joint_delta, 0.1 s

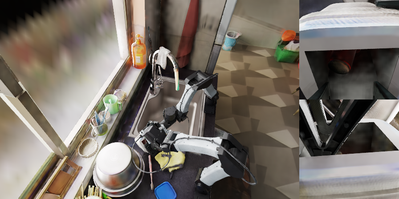R joints 52 126 54 63 -3 -46, 333 135 80, 57 81 -16, 64 -31 70, 89. L joints -13 78 48 -29 13 10, 310 190 103, 43 -32 -84, -48 -87 9, 42. Camera 184 642 982, 19 -65 -74, -96 -28 0

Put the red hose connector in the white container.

R500500500500500500460 L503482501483500502499
